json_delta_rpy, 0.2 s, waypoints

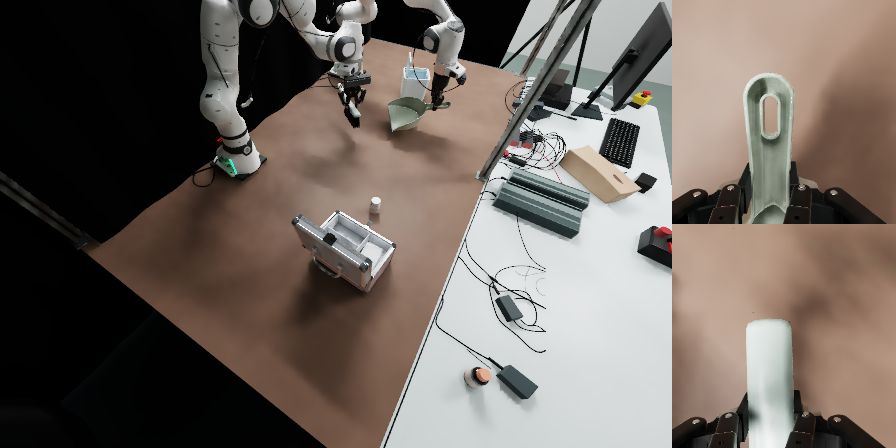R 298 -38 140, 12 -10 -99, -66 -76 0, 37. L 631 216 135, 3 9 -100, 53 -84 -6, 32. Camera 860 -1142 870, -30 51 -81, 86 51 1

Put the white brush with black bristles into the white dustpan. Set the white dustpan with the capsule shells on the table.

{"right": {"position": {"x": 50.0, "y": -7.7, "z": -0.1}, "rotation": {"roll": -0.2, "pitch": -0.1, "yaw": 3.4}, "grip": 0.00}, "left": {"position": {"x": -46.0, "y": -43.0, "z": -39.6}, "rotation": {"roll": -3.7, "pitch": -0.1, "yaw": 19.8}, "grip": 0.00}}
